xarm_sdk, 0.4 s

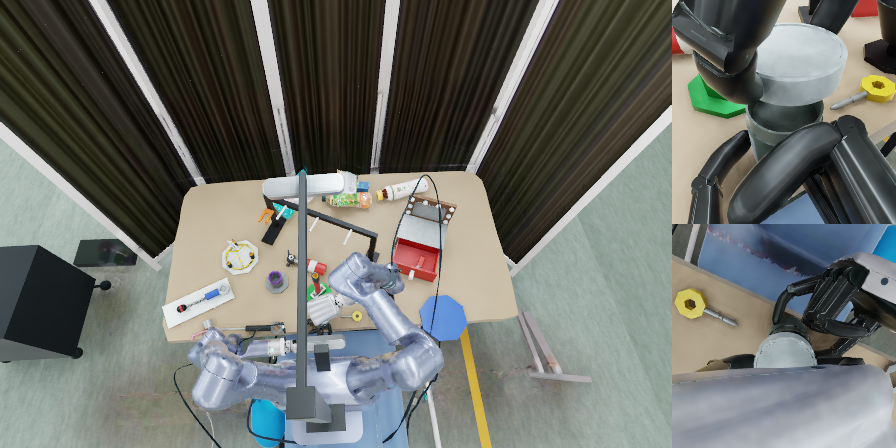R 218 1 92, 0 -1 -100, -42 91 -1, 52, tips -13 86 137, -25 125 153, -27 73 96, -43 81 86, -57 79 69. L 212 11 24, 77 -45 -46, -50 -86 0, 49, tips 23 81 131, 44 119 146, 37 72 85, 53 78 76, 67 77 62. Camera -114 -38 1331, 48 -2 -88, -6 -100 -1
right.set_servo_cartesian([218.4, 1.4, 91.8, -179.7, -0.2, -155.1])
right.set_gripper_position(434)
right.move_thumb(-12.6, 86.2, 137.4)
right.move_index(-24.9, 124.5, 153.0)
right.move_middle(-26.9, 72.6, 96.4)
right.move_ring(-43.3, 80.8, 86.2)
right.move_little(-56.7, 79.1, 69.4)
left.set_servo_cartesian([211.6, 11.0, 23.8, 179.9, -62.5, -30.2])
left.set_gripper_position(419)
left.move_thumb(23.0, 80.6, 130.7)
left.move_index(44.2, 119.4, 146.3)
left.move_middle(37.2, 72.0, 85.5)
left.move_ring(53.0, 78.3, 76.3)
left.move_little(66.9, 76.9, 62.3)

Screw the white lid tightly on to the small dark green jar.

right.set_servo_cartesian([218.6, 4.9, 78.2, -180.1, -0.2, -155.2])
right.set_gripper_position(21)
right.move_thumb(-12.7, 85.6, 138.0)
right.move_index(-24.9, 124.2, 153.0)
left.set_servo_cartesian([211.8, 10.8, 23.8, 179.8, -62.5, -30.2])
left.set_gripper_position(0)
left.move_thumb(23.1, 80.4, 130.9)
left.move_index(44.2, 119.1, 146.2)
